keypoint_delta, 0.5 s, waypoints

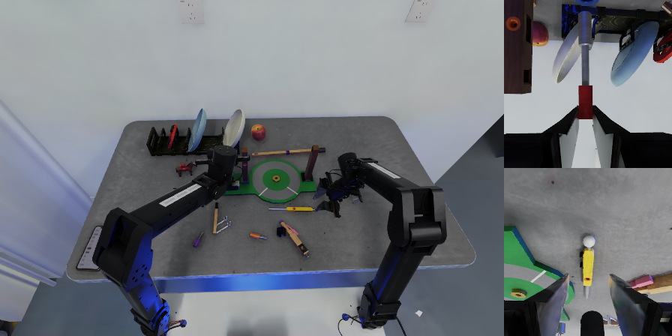R 242 774 469, -48 88 4, -2 3 -100, 42. L -93 617 584, -7 35 93, -100 3 -8, 14. Camera 832, 1 78 63, 100 -1 0

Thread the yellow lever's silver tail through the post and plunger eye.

R500500500500500496500500505 L499515505519497503492498499
